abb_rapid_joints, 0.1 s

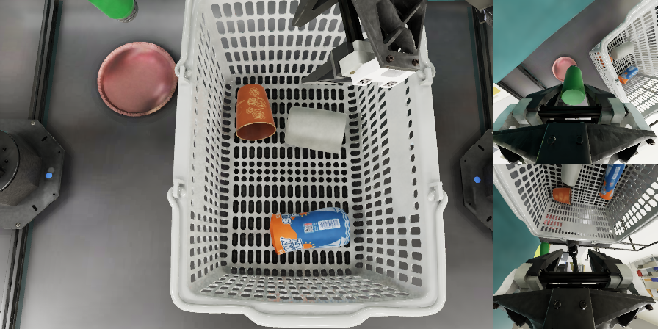R joints -14 0 -26 11 90 159, 60 -47 393, -8 47 -88, -98 -17 0, 61. L joints 47 -17 5 -9 89 -10, 204 232 315, 7 -26 -96, -57 -81 18, 48. Camera -162 9 794, 24 2 -97, 2 -100 -1
T_ROB_R: MoveAbsJ [-14.3,-0.1,-26.0,11.1,89.7,158.6], vmax, fine, tool0;
T_ROB_R: g_MoveTo 60.5;
T_ROB_L: MoveAbsJ [47.3,-17.4,4.6,-8.6,89.2,-9.6], vmax, fine, tool0;
T_ROB_L: g_MoveTo 47.8;

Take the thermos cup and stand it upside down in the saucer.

T_ROB_R: MoveAbsJ [-15.0,-0.1,-25.7,10.7,90.0,158.5], vmax, fine, tool0;
T_ROB_R: g_MoveTo 60.6;
T_ROB_L: MoveAbsJ [46.2,-16.7,9.4,-6.6,87.0,-12.7], vmax, fine, tool0;
T_ROB_L: g_MoveTo 5.5;
